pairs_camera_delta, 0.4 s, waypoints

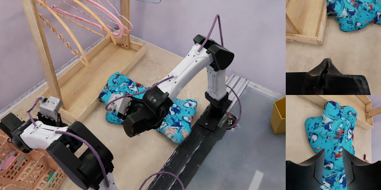R -47 44 1041, -60 -24 77, 36 -93 -1, 36. L -281 105 986, 39 -38 84, 91 29 -29, 0. Camera 947, 0 -68 -74

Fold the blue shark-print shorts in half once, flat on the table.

R: position x=-1 y=+1 z=+3 rotation rx=+1.2 ry=+0.2 rz=-0.1 grip=-1 | L: position x=-1 y=+1 z=+1 rotation rx=+0.0 ry=+0.1 rz=-0.3
